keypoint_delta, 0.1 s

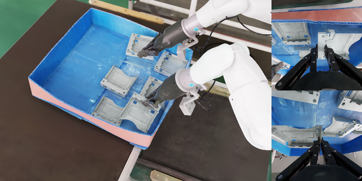R 21 883 877, -69 71 13, -20 -2 -98, 2. L 43 909 661, -46 84 28, -47 4 -88, 19. Camera 1239, 0 79 62, 100 0 0

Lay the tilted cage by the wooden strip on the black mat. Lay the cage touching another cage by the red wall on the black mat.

R503496500499500494501500503 L500493501508499519491500485
